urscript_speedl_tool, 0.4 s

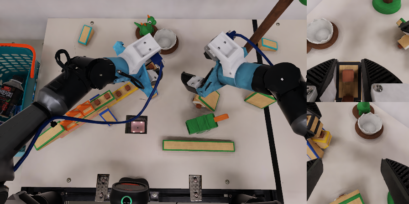R 122 547 265, -51 71 49, 70 1 71, 82. L -2 568 270, 52 75 41, 56 6 -82, 31. Camera 690, 0 96 28, 100 0 0

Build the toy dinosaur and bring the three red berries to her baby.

speedl(in_tool([0.000, 0.000, 0.000, 0.00, 0.00, 0.00]), a=5) # right
rq_move(28) # right
speedl(in_tool([-0.002, -0.005, 0.001, -0.08, 0.00, -0.08]), a=5) # left
rq_move(255) # left
